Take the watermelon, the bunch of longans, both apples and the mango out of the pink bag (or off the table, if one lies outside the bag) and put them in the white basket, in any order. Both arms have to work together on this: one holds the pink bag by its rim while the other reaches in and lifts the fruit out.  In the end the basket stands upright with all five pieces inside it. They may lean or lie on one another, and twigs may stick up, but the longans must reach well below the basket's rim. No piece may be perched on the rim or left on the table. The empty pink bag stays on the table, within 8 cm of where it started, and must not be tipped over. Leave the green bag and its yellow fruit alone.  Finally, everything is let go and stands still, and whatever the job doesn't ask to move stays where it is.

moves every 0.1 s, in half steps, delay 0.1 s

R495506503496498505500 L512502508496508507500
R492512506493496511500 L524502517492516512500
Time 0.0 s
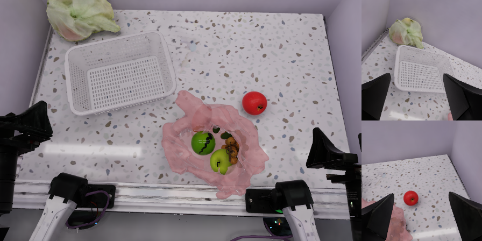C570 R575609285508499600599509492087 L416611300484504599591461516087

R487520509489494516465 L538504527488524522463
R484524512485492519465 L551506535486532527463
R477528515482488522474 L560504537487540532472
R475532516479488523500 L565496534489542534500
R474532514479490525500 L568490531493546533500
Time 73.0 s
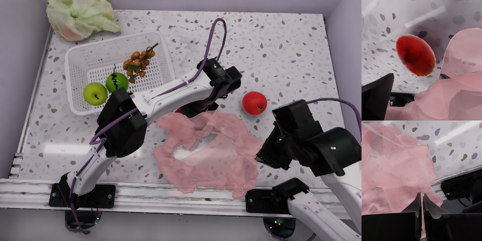C570 R550664284489596526583523449001 L496686319472595510578529445076

L494540515504498495500
L492540514504498495500
L494530513504498495500
L496518514504500495500
L499506512504500495500
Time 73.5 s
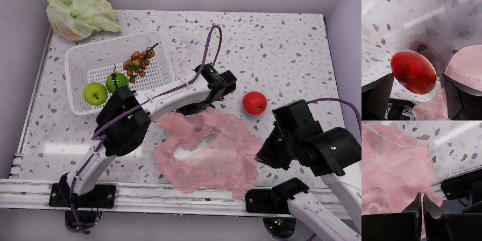C570 R550664284489596526583523449001 L495692320472596511579529446076

L497502510
L494500507501500498494
L494500507501500498494
L495498505501500498462
L493496504501500498466
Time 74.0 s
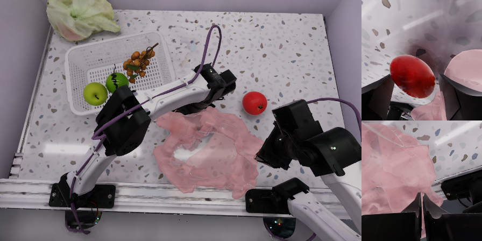C570 R550664285489596527583524449002 L496693321475596511580527447064

L491492504502500501475
R502502494 L491492504501498502479
R504502493 L491490504501498502482
R504502493 L491488504501498502484
R504502493 L501474521501498502485
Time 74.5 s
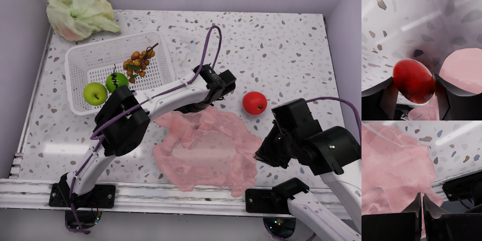C570 R550664285488596527583525449001 L496693321476596511580526446053

R504502495 L512458539504498501485
R504502495 L522424556513494491490
R502502492 L535408563524490482490
R500502485494494500499 L539400554530486473490
R499504481492492500498 L545392554538482467490
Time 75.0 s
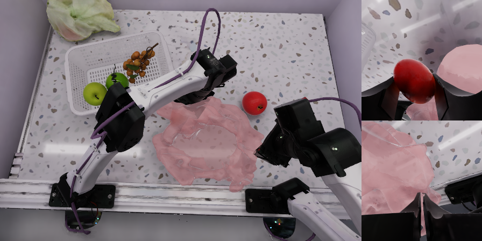C570 R550663287489594531580527447003 L497684327478597513582526449051

R499504481492492500498 L551378557543476458490
R499504481492492500498 L559356566551472452490
R501504482492492500498 L554370560546478454490
R501502496 L543378553537478462490
R501500511 L535398541524478471490
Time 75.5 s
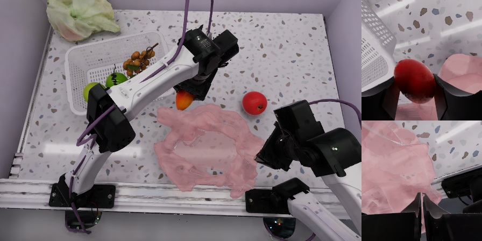C570 R550664283487596524582524448002 L501667337491595531591521464050

R501500519509502498500 L534430528516484479490
R501498521509502498499 L524470513507488489490
R501498521509502498499 L507518489495494503490
R501498519509502498499 L512528487493498502490
R502498517509504498499 L521522491
